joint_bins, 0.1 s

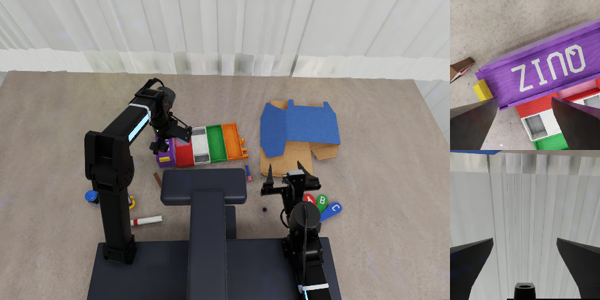R joints 5 2 0 0 1 0, 244 -228 231, 100 8 -3, -8 100 -2, 84. L joints -15 121 98 -67 0 91, 396 161 123, 0 1 -100, 97 -23 0, 60. Camera -97 -32 945, 49 -2 -87, -2 -100 1

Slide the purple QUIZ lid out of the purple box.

128 128 128 128 128 128 255 128 128 124 133 128 128 179
